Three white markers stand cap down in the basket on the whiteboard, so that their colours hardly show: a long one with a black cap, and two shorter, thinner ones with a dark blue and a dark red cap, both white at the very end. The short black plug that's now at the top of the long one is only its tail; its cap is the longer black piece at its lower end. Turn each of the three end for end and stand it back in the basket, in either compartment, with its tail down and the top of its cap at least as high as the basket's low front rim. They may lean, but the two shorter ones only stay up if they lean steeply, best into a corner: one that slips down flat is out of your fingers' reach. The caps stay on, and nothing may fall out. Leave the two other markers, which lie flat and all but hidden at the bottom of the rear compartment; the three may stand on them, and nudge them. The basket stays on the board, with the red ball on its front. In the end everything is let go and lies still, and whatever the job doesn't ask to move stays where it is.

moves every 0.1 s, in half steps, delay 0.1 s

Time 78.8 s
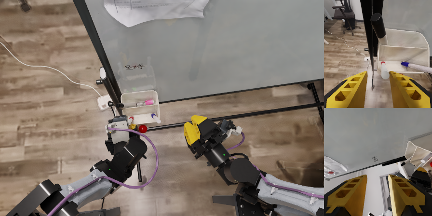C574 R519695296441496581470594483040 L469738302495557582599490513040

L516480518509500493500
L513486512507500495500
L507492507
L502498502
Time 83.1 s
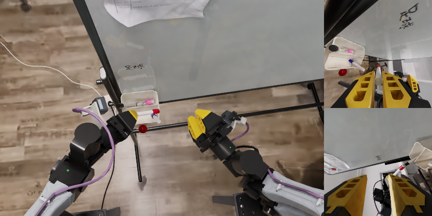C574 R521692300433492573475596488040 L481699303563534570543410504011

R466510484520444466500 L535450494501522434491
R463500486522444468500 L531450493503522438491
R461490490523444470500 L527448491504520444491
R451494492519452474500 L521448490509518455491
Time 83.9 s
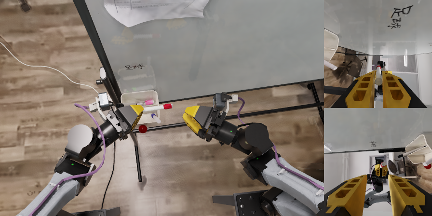C574 R514691300411498545496600496040 L487692304578508562507400505010

R471506507505490491500 L503490488505506491491
R473504507503492492500 L501492490505506493491
R471504511503494494500 L501494490507506495491
R469504511503494494500 L501496490505504494491
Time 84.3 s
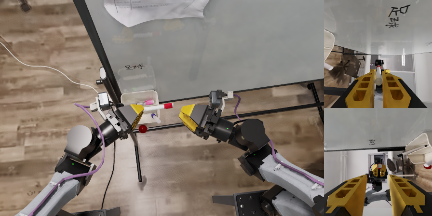C574 R512691301409499543497600497040 L487692304579506562504400505010

R475504507503496494500 L501496492505504494491
R481498506504496496500 L501492494504502496491
R485494506506498497500 L500492496
R487494509504498496500 L500494498
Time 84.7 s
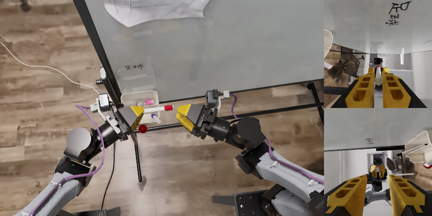C574 R511692301409501541498600495040 L487691303580504560502400503010

R487494509504498496500
R487496507504498496500
R489502505
R492510501
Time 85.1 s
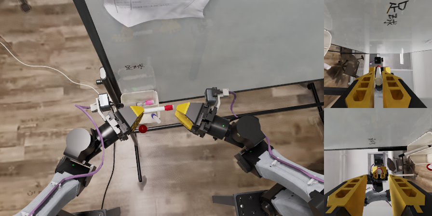C574 R509690302409499541498600498040 L487691303580503560502400503010

R496510502
R498506502
hold
hold
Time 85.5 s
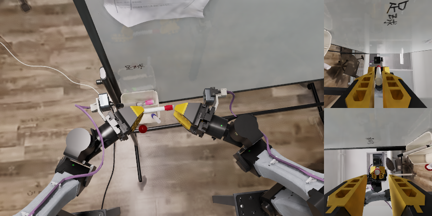C574 R509692302409501540500600498040 L487691303580503560502400503010

hold
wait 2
R489498505
R479496510
R473496511
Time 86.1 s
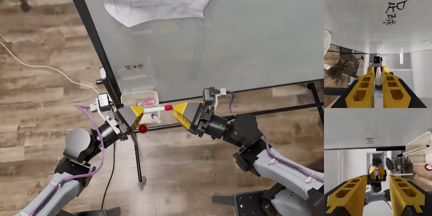C574 R507692302408501539500600497040 L487691303580503560502400502010

R479496510
R487496511
R489496511
R486494513
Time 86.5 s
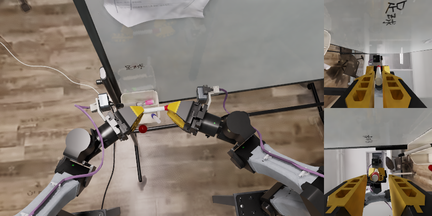C574 R504692303408502539501600497040 L487691303580503560502400502010

R486494513
R486494513
R493496509
R497496506
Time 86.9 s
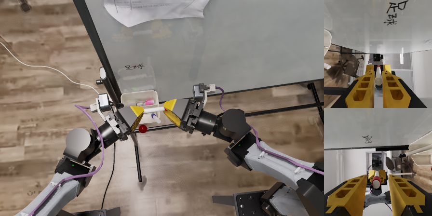C574 R501692304408502539501600497040 L487691303580504560502400503010

R502494504
R502494504
R502494504
R502494504
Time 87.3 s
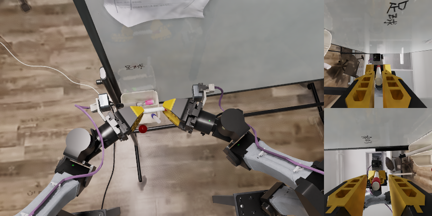C574 R501692305408502539501600496040 L487691303580504560502400503010

R502494502
R502494502
R500494500
R500494500
